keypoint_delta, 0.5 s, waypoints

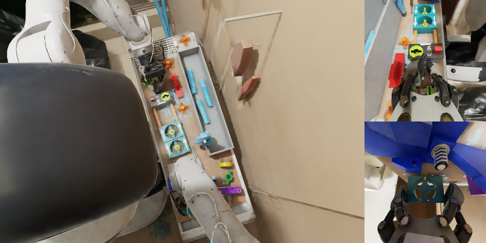R 45 1023 -117, 13 87 -47, 96 0 28, 101. L -97 1012 310, 29 49 -82, -94 0 -33, 0. Camera 1056, 0 98 19, 100 0 0

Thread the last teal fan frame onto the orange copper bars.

R501505500538500513463500492 L500500500
